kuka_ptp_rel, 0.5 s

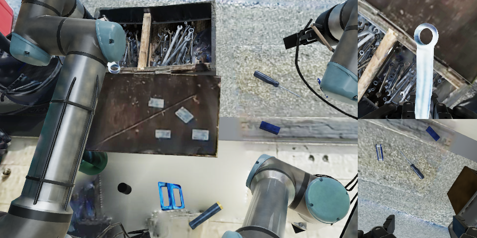R joints 46 -127 111 -95 -70 -41, 375 -364 417, 48 1 -88, 0 100 1, 88. L joints 63 -82 78 -96 -89 -44, 590 159 372, 17 -6 -98, -28 95 -10, 25. Camera 4 -7 1064, 38 1 -93, -28 -95 -13

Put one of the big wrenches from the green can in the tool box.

L: PTP_REL {A1 -1.13, A2 2.84, A3 -3.18, A4 1.13, A5 1.68, A6 0.26}
L: GRIP(0.4)
